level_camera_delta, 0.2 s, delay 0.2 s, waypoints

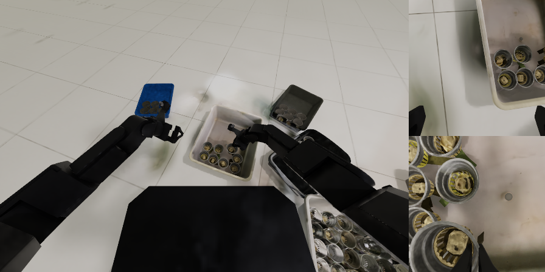R 168 659 323, -38 92 9, 54 15 83, 5. L -141 481 306, 39 82 42, 86 -15 -49, 98. Base. Camera 785, 0 87 50, 100 0 0

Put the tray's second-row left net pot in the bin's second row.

R488508500500499501495 L500501500500500501502 B500500500
